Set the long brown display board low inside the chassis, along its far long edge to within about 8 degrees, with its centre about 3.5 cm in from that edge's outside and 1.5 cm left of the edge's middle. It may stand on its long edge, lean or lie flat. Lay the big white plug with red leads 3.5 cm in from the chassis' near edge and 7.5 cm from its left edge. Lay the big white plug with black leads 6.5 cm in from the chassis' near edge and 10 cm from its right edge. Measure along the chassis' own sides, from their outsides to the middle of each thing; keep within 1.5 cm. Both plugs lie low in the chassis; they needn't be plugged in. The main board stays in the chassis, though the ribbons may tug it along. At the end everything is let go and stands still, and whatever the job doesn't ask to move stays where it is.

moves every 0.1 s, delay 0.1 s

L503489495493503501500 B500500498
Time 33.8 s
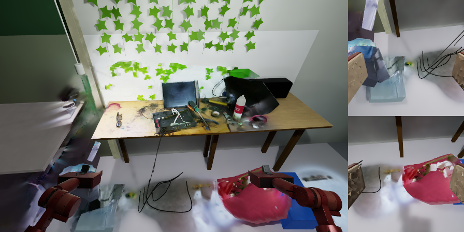C538 R603682367500568573600501499074e607645243 L402682367499567574600503498074e395644244 E500538

L506476490486508504500
L506466487481510505500
L506461484478511505500
L506458484477512506500
L507457485477512506500
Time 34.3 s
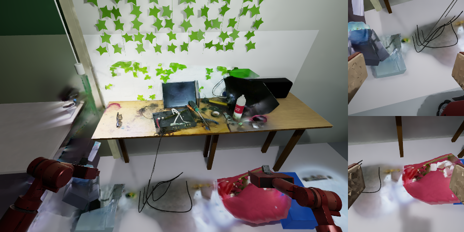C538 R603682367500568573600501499074e607645243 L405668359505588548598505481074e391636262 E500538

L507455487478511505500
L507458484477511505500
L506463488481510505500
L504469491485509504500
L502480496491506502500
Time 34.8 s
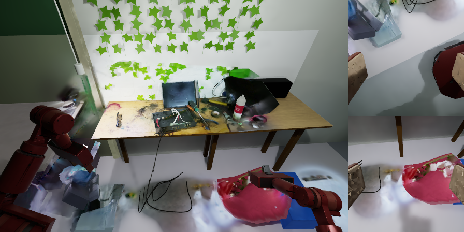C538 R603683367500568573600501499074e607645243 L408648350502600507592501460074e394617288 E500538

L502489499496503501500
L501496500
L499499501
L499500502
L499500502
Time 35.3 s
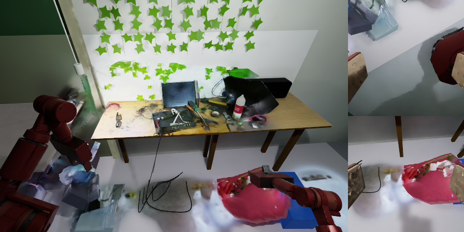C538 R605679370500568573600501499074e609642246 L411641353501600500590499456074e397609297 E500538

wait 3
B505500497
B510500494
B515500491
B518500490
B519501489
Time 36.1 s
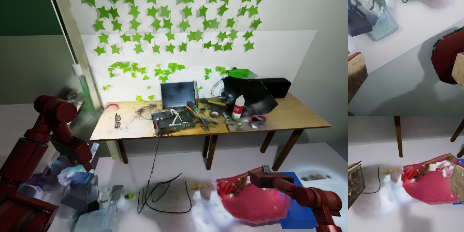C537 R600678369501568573600501498074e603640245 L406639353501600500589499455074e391607296 E500538

B519501489
B519501489
B519500489
B519500489
B519500489
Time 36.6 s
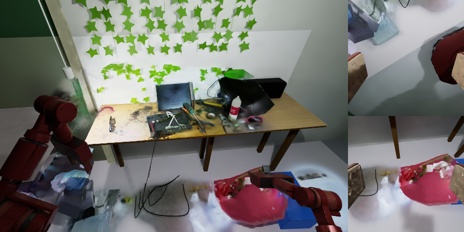C538 R598677368500568573600501499074e603639244 L405638350501600500590499456074e391606294 E500538

B519500489
B519500489
B519500489
B519500489
B519500489
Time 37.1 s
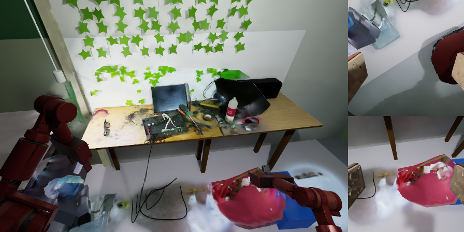C537 R601680370499568573600501500074e607643246 L408641351501600500590499457074e395609294 E500538

B519500489
B519500489
B519499489
B519499489
B519499489
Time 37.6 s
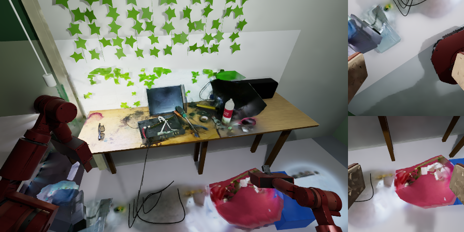C538 R597682367502568573600501497074e598644243 L403643354501600500589499454074e388611298 E500538

B519499489
B519499489
B519499489
B519499489
B519499489
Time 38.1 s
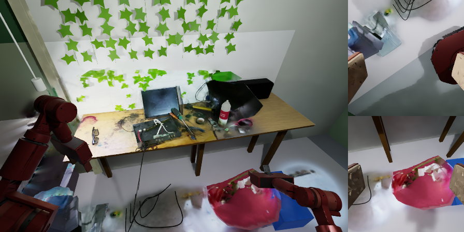C538 R601683367501568573600501498074e604646243 L407645351501600500589499455074e392613295 E500538

B519500489
B519500489
B519500489
B519499489
B519499489
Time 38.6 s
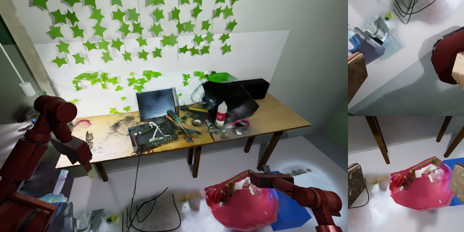C537 R598681367500568573600501499074e602644243 L404642350501600500590499456074e390610294 E500538

B519499489
B519499489
B519499489
B519499489
B519499489
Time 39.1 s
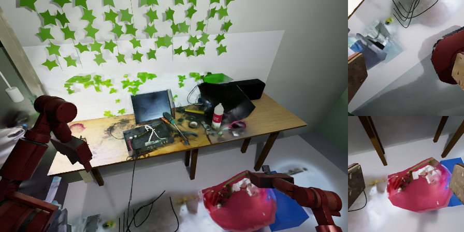C538 R603684368500568573600501499074e607646244 L410645350501600500590499456074e396613294 E500538

B519500489
B519500489
B519500489
B519499489
B519499489
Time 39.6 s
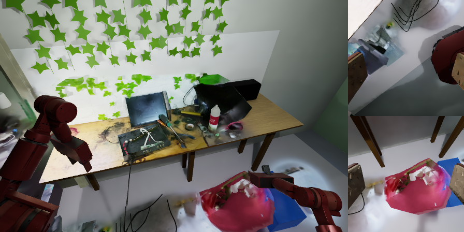C538 R599678369501568573600501498074e603640245 L406639353501600500589499455074e391607296 E500538

B519499489
B519499489
B519499489
B519500489
B519500489
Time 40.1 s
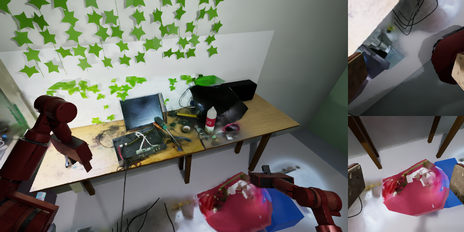C538 R600680368500568573600501499074e604643244 L407641351501600500590499456074e393610295 E500538

B519500489
B519499489
B519499489
B519499488
B519499489
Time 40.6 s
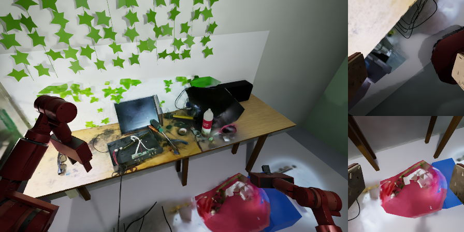C538 R600680366500568573600501499074e605643242 L407641348501600500590499456074e393610292 E500538

B519500489
B519500489
B519500489
B519499489
B519499489
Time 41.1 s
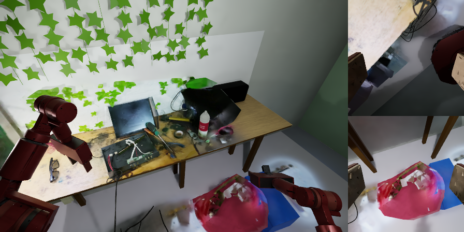C538 R604683368501568573600501498074e607646244 L410644352501600500589499455074e395612296 E500538

B519499489
B519499489
B519500489
B519500489
B519500489
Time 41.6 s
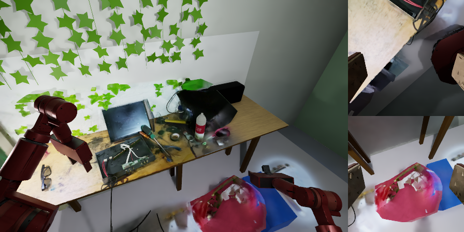C538 R601681368500568573600501499074e605644244 L407642352501600500590499456074e393610295 E500538

B519499489
B519499489
B519499488
B520500489
B520500489
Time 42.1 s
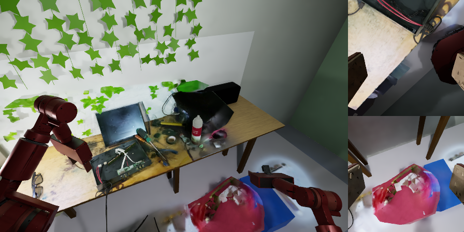C538 R602681367500568573600501499074e606644244 L409642350501600500590499456074e395611294 E500538

B520500489
B519499489
B519499489
B519499489
B519500489
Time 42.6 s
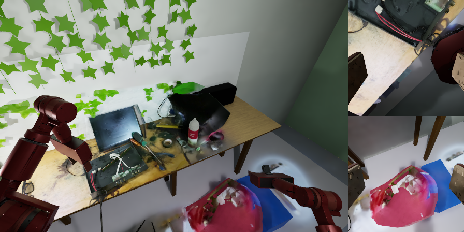C537 R601678367501568573600501498074e603641243 L407639352501600500589499455074e392607296 E500538

B519500489
B519500489
B519500489
B519499489
B519499489
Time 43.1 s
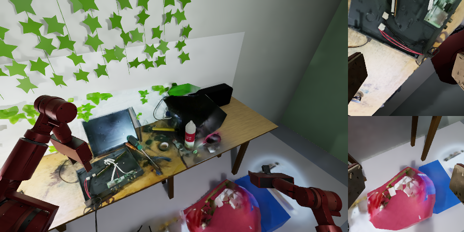C538 R597681370500568573600501499074e601644246 L403642354501600500590499456074e389610297 E500538

B520499489
B520500489
B520500489
B519500489
B519500488
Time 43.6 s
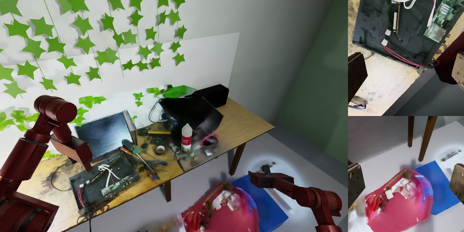C538 R604678364501568573600501498074e607640240 L411639348501600500589499455074e396607292 E500538

B519499488
B519499489
B519499489
B519500489
B519500489
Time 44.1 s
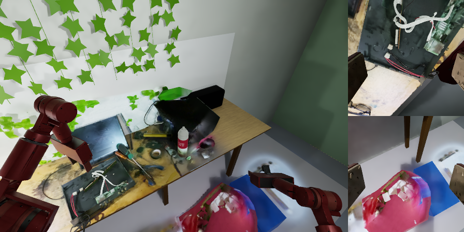C537 R601681369500568573600501499074e605643245 L408642353501600500590499455074e393610297 E500538

B519500489
B519500489
B519500489
B520500489
B520499489
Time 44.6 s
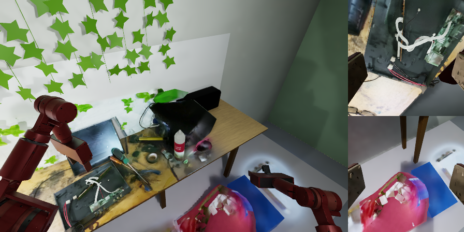C538 R602681368500568573600501499074e606644244 L408643351501600500590499456074e394611295 E500538

B520499489
B519499489
B519500489
B519500489
B519500489
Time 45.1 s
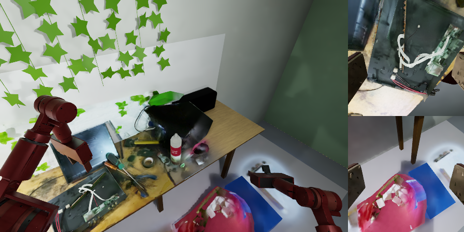C538 R605679364501568573600501498074e607642240 L411641349501600500589499455074e396609293 E500538

B519500489
B519500489
B514500492
B510499495
B505499497
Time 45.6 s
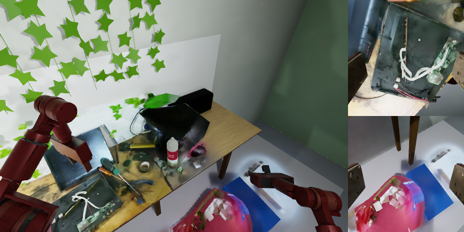C538 R601682361501568573600501498074e604644237 L407643345501600500589499455074e392611289 E500538

hold
hold
hold
hold
L500506500499500500460
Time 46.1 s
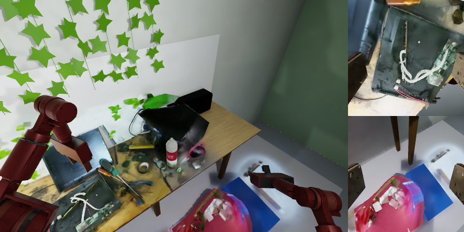C538 R600682361501568573600501498074e604644237 L407643345501600500589499455074e392611288 E500538

L500512500499500500460
L500514500500500500481
L499515499500500500492
L499514499
L500510500
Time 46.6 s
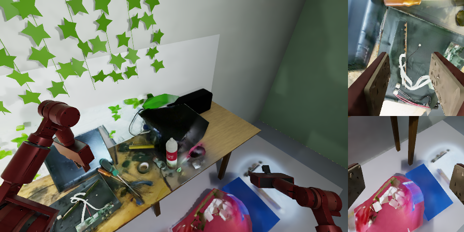C538 R600682361501568573600501498074e604644237 L407648346502600500589499455032e392613287 E500538

L500510500
L499513500
L499514499
L499514499
L499515500
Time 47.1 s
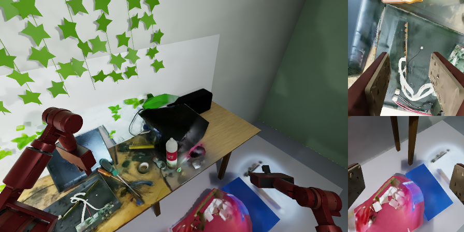C538 R600682361501568573600501498074e604644237 L407655345502600500589499455032e392616284 E500538

L499514500500501501500
L500513499
L500512500
L499512500
L499510500
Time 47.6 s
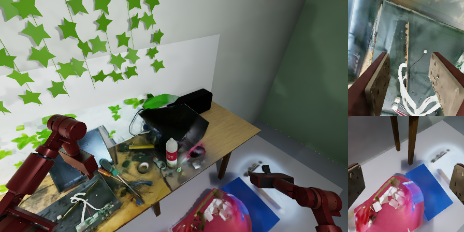C538 R600682361501568573600501498074e604644237 L407662346501600500589499454032e392618282 E500538

L500509499
L500509499
L500508500
L500507500
L499506500
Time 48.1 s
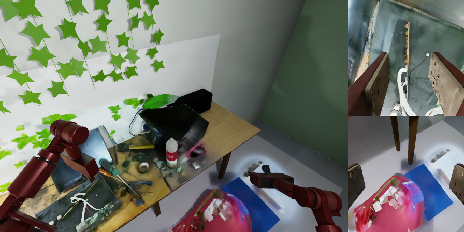C538 R600682361501568573600501498074e604644237 L407666345501600500589499454032e391620281 E500538

L499506500
L500505500
L500504500
L500504500
L500504500
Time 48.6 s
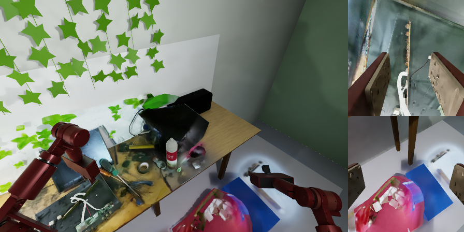C538 R600682361501568573600501498074e604644237 L406669345501600500589499454032e391621280 E500538

L500504500
L500503500
L500503500
L499503500
L499503500
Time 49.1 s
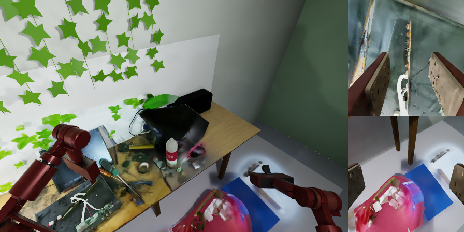C538 R600682361501568573600501498074e604644237 L406671346501600500589500454032e391621280 E500538

L500503500
L500502500
L500502500
L500503500
L500503500
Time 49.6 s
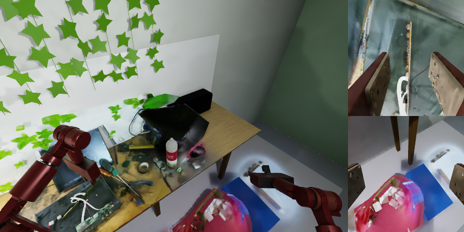C538 R600682361501568573600501498074e604644237 L406672346501600500589499454032e391621279 E500538

L500503500
L500502500
hold
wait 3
L499506498500501500500
L499512497
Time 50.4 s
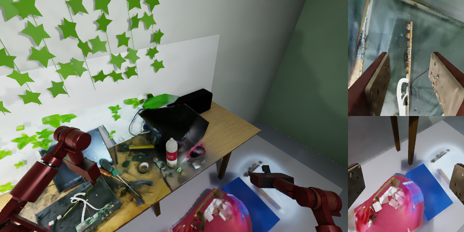C538 R600682361501568573600501498074e604644237 L406674345501600500589499454032e391622278 E500538

L499513497500501500500
L499508498
L499507499
L500509500
L500509499
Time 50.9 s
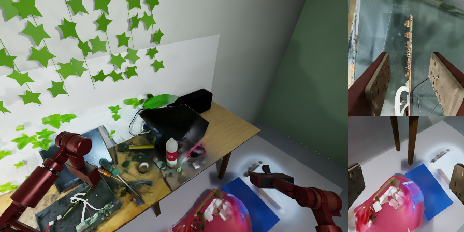C538 R600682361501568573600501498074e604644237 L406679344501600500588500453032e391624277 E500538

L500507499
L500506500
L500506500
L500506500
L500506500
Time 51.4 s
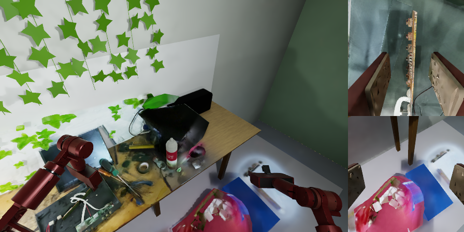C538 R600682361501568573600501498074e604644237 L405682344501600500588500453032e391624276 E500538

L500505500
L500504500
L500502500500501500469
L500501500500501500469
L500500500500500500494
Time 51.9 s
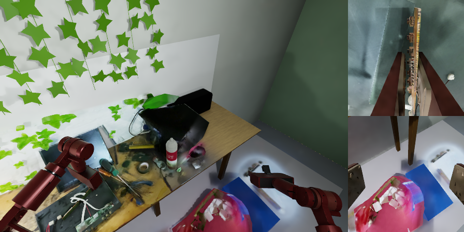C538 R600682361501568573600501498074e604644237 L405684344500600500588500453006e391625275 E500538

hold
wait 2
L500494500
L500488500
L500488500
L500493500
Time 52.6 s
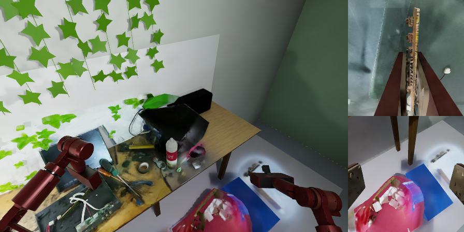C538 R600682361501568573600501498074e604644237 L405683343500600500588500452005e391625275 E500538

hold
hold
hold
L494498499500504500496
L489496497500508500496
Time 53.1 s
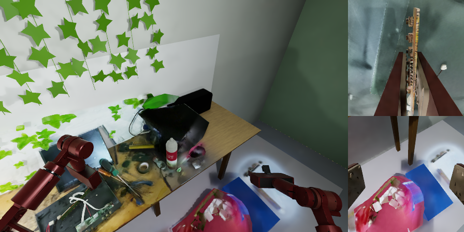C538 R600682361501568573600501498074e604644237 L405681343500600500586500450005e390624275 E500538

L492497498500505500496
L493500498499505500496
L491501497500508500496
L491500497500507500496
L491500498500506500496
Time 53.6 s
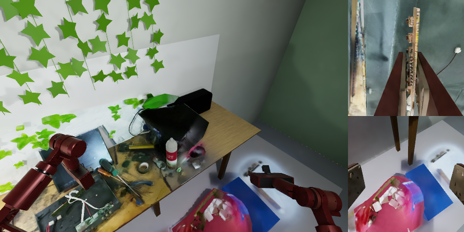C538 R600682361501568573600501498074e604644237 L400679343500600500580500440005e387624275 E500538

L495501499500504500496
L496501499500503500496
L495501498500505500496
L494501498500505500496
L494502498500504500496
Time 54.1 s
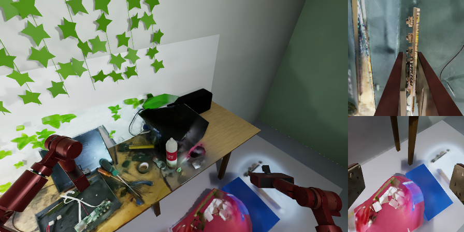C538 R600682361501568573600501498074e604644237 L397680342500600500575500433005e384624274 E500538

L495502498500504500496
L496502499
L497503499
L499504499500502500496
L499503500
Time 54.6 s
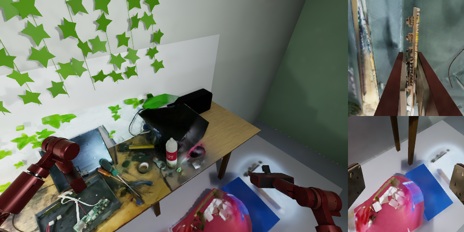C538 R600682361501568573600501498074e604644237 L395681341500600500571500430005e382625273 E500538

L499503500
L499503499500501500496
L499502499
L499502500
L500502500
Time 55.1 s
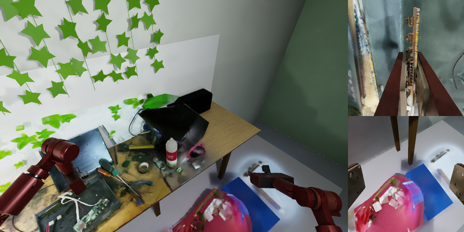C538 R600682361501568573600501498074e604644237 L394682341500600501570500429005e382625272 E500538

L500502500
L500503500
L500503500
L500503500
L500503500
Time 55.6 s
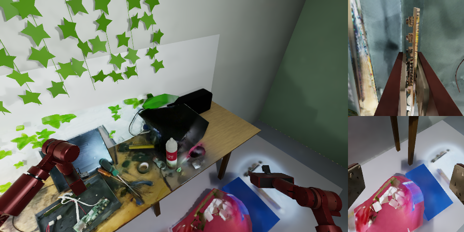C538 R600682361501568573600501498074e604644237 L394683341501600501570500429005e382625272 E500538

L501503500
L500502500
L500501500500501500524
L500500500500501500524
L500500500500500500508
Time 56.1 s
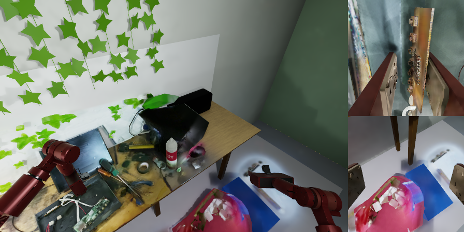C538 R600682361501568573600501498074e604644237 L394684341501600501570500428024e382625272 E500538

hold
hold
hold
hold
hold
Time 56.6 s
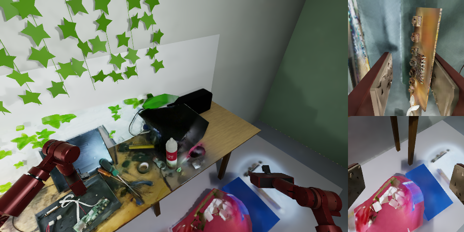C538 R600682361501568573600501498074e604644237 L394684341501600501570500428028e382625272 E500538

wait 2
L500484500
L500467500
L501462499500482500500
L500462497500464500500
L499467494500460500500
L499472492500457500500
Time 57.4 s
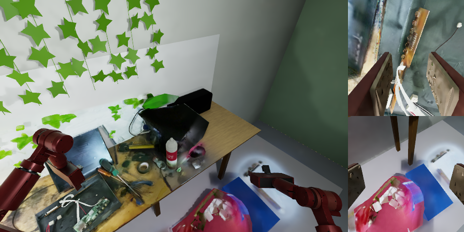C538 R600682361501568573600501498074e604644237 L394669338500600499590500457028e383624274 E500538

L497480488500456500500
L496485487500457500500
L493491483500457500500
L492495481500456500500
L491499479500456500500
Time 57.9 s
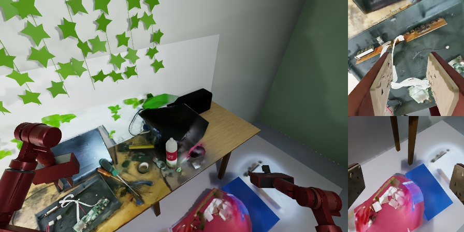C538 R601683369499568573600501500074e606646245 L392660337500600500590500543028e392628279 E500538

L490500478500457500500
L490500477500457500500
L491501478500456500500
L491502479499456500500
L491502479499456500500
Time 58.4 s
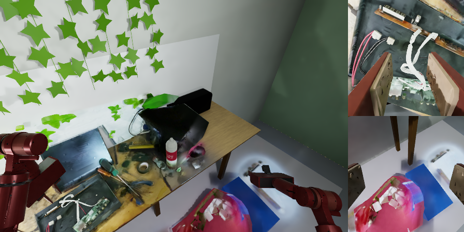C538 R601683369499568573600501500074e606646245 L386660325500600501526500597028e401633273 E500538

L492508481500457500500
L494513484500456500500
L498525491500459501500
L502536498500463501500
L503530500500474500500e508507486
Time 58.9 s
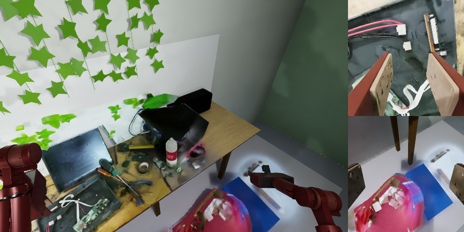C538 R601683369499568573600501500074e606646245 L383668318499600501446499584028e411637268 E500538

L503520502500484500500e499506489
L501511500500492500500
L500503500
hold
hold
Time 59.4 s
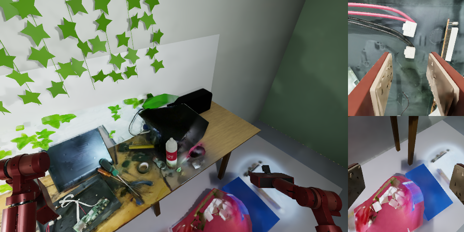C538 R601683369499568573600501500074e606646245 L384676318500600500429500570028e413639263 E500538

L501506501500504500500
L502512502500507500500
L502513502500506500500
L501512501500504500500
L501511500e489504493
L501510500e487504493
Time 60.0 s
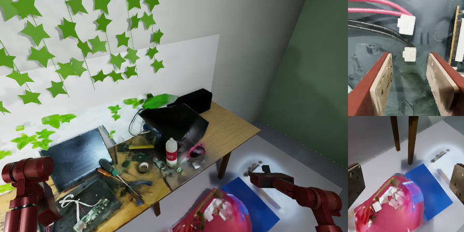C538 R601683369499568573600501500074e606646245 L385681319500600501435499576028e412640261 E500538

L499509500499501500500
L500508500
L500507500
L500505500
L500502500500500500472
